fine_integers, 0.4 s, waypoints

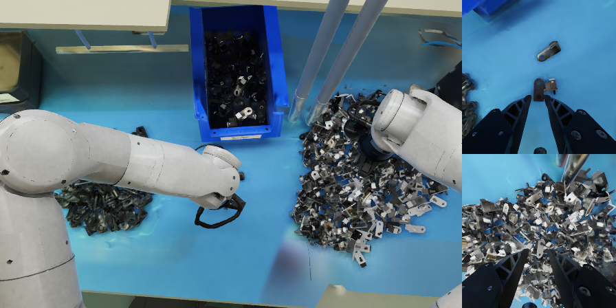R 420 -312 105, 0 0 -100, 91 -42 0, 37. L 306 42 49, 1 0 -100, -37 -93 -1, 24. Camera 149 -11 974, 29 2 -96, 7 -100 0
41963,-31211,10517,26413,16942,-18,3676,30561,4228,4909,-30784,5989,-176,2440

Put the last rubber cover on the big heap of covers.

41961,-31212,10514,26412,16943,-24,3734,30449,4296,2399,-30776,5985,-111,2502
